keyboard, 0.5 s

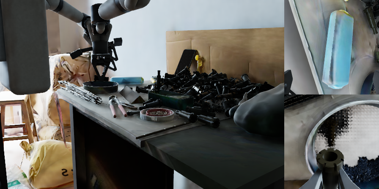R -155 149 1040, 0 100 1, -20 -1 98, 16. L -127 122 1300, 64 67 -38, 15 -59 -79, 89. Camera 210, 0 20 98, 100 0 0

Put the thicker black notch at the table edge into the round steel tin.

R> f20 w5 x16
